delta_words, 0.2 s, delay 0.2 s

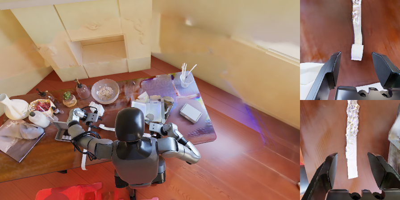R 29 1068 360, -62 78 8, 15 1 99, 49. L -313 1057 419, 61 79 -7, -20 6 -98, 52. Camera 1115, 1 87 49, 100 -1 0

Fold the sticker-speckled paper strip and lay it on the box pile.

R left 7 down 13 away 1 tipaway 0 close 1 L right 4 down 14 near 1 tipaway 0 close 1
